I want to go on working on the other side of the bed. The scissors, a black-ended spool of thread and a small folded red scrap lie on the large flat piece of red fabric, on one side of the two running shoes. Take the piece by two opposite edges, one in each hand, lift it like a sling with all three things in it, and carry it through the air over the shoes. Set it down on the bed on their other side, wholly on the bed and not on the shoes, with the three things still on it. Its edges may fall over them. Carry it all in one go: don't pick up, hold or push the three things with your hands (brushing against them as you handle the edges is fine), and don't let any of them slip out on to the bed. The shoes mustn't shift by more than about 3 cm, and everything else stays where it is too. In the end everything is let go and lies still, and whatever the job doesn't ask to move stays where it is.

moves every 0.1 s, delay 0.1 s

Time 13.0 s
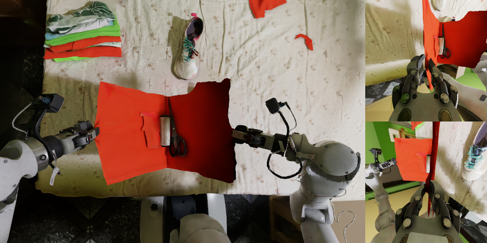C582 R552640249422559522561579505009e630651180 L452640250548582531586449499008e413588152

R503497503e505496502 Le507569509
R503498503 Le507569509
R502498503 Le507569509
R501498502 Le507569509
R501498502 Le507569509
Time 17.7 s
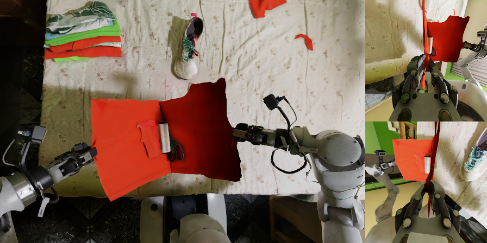C582 R553639249420559513560578514009e645638185 L451639235565565539568427509008e418620135

L504499502
L502498502
hold
hold
hold
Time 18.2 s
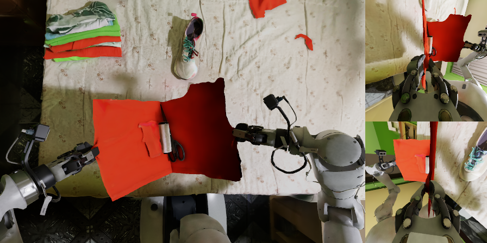C582 R553639249420559513560578514009e645638185 L452638235565565539568427508008e419622137

hold
hold
R509500500500500499492 L508500502
R517500500500501498492 L516500503
R526500500500503497492 L526500505501502500493e493484501
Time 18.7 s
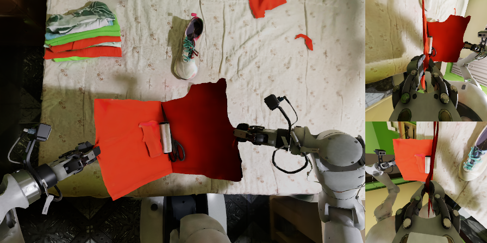C582 R556639249421560514562578514009e647637183 L455638236565565539568427509008e419621138

R531500499500503496492e525484488 L531500507501503500493e490478503
R535500498500503495492e528481487 L533503506499504501493
R537501499500504494492 L535502507499504500493
R536500499500504495492 L535499508500503500493
R536500499500504496492 L535499508500503500493
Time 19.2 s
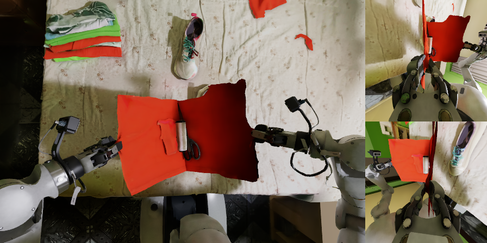C582 R572639249427566518568573510009e658630177 L471639240567565536568427506008e417615142

R536501499500504496492e522481482 L536498507501504499493e499494517
R536501499500504495492e522478482 L536498508501504499493e501500519
R538502499501504494492 L535499507500503500493
R537500499501503495492 L536498508501503499493
R537500499500504495492 L537497508501503499493
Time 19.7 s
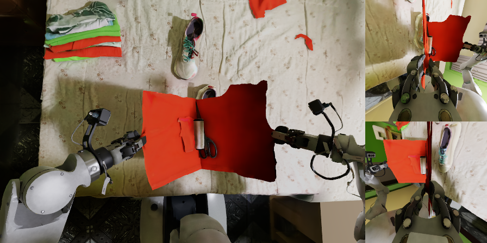C582 R589639248433571523574567507009e667622169 L488639244569564533567426503008e418617152

R536500500500504496492 L537498508501503499493
R536501499500504496492 L537497508501504499493
R537501499500504495492e513477481 L536498508500504499493
R537501499500504495492e512475482 L536498508500503499493
R539501500500505495492 L536498508501503499493
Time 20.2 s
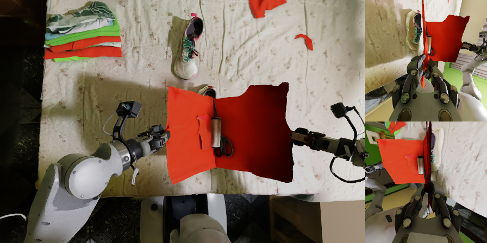C582 R607639247440575527579562503009e672613160 L506639248571564529566425500008e425624164

R538501500500505495492 L536498508501503499493
R537500500500505495492 L536499508500503499493
R537500500500504495492 L536499508500503499493
R537500500500504495492 L536499508500503499493
R537500500500505496492 L535499508500503499493
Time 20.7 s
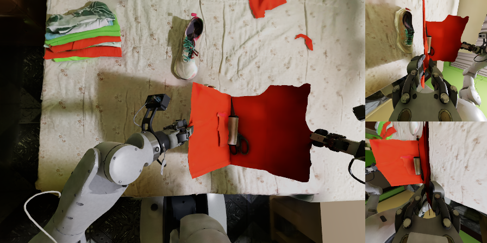C582 R624639247448580530583555497009e676604152 L523639252573563526565424497008e434628175

R537500499500505496492 L535499507501503499493
R538500499500504495492 L535499507501503499493
R538500499500504495492 L536499507500504499493
R537502499500504495492 L536500508500503499493
R537503499500505495492 L536501507500503499493
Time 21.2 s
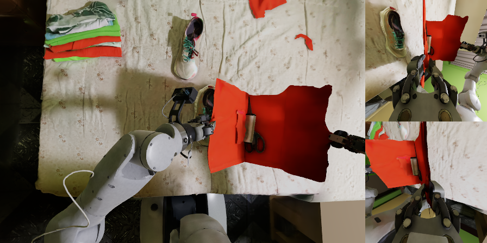C582 R642639246456583534587549493009e677596147 L541638256576561523564424493008e445631186

R537505500500504495492 L535504506
R537508500499504495492 L535506505500502500493
R535512499499503495492 L534510503
R534514499499502494492 L533513502500502501493
R533518499499502494492 L531517501
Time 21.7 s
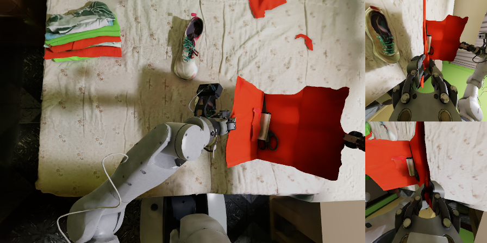C582 R659643246466587535591540488009e677592145 L557643258576562521564424491008e457632192

R531520499499502495492 L531518501
R530523499499501494492 L530521499500501501493
R529523500499501494492 L529524498
R526525500499501495492 L528525497499501501493
R526525500499500495492 L527525498499501502493
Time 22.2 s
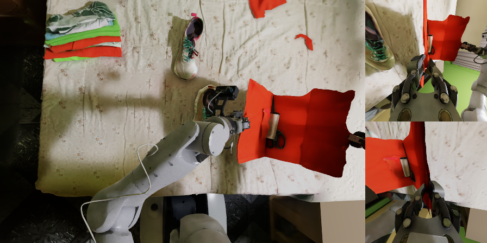C582 R674654245476591535594530487009e677594146 L572653259575563521565425490008e468635195

R527525499499500495492 L528525497
R526525500499501495492 L528524498
R526525500499501495492 L528524497500500501493
R525525500499500495492 L527525497
R526526500499501495492 L527525497500501502493
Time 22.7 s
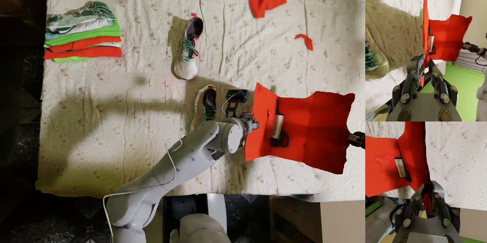C582 R688665245485593533597520487009e677599148 L586664259574564521567427490008e479637195

R525526500499501495492 L526526498
R524526500499500495492 L523525498500500502493
R523527500499500495492 L519525498
R522528500499501495492 L513528498500500503493
R521529500499501495492 L509530497499500503493
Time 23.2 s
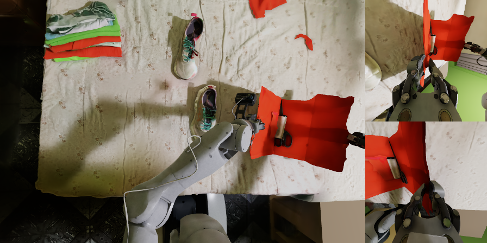C582 R701678244496595532599509486009e676606152 L596677258571567521570429490008e489638194

R519529500499500494492 L505530497500500503493
R518530500499500494492 L500531497500499504493
R516531499499500495492 L495532497500499504493
R515533499499500495492 L493532497500500504493
R515533499499499494492 L490533497500500505493
